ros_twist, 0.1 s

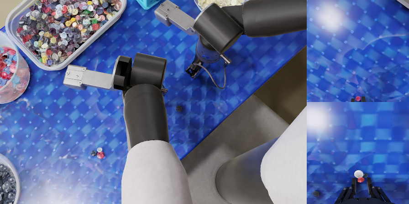R 261 -100 14, -1 0 -100, -9 -100 0, 23. L 298 65 22, -1 0 -100, 51 -86 -1, 14. Camera 140 196 953, 15 -17 -97, -73 -68 0

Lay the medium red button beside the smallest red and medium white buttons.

right_twist: {linear: {x: -0.004, y: 0.002, z: -0.005}, angular: {x: 0.00, y: 0.00, z: 0.00}}
right_gripper: {position: 0.022}
left_twist: {linear: {x: 0.018, y: 0.143, z: 0.033}, angular: {x: -0.07, y: -0.04, z: 0.26}}
left_gripper: {position: 0.022}
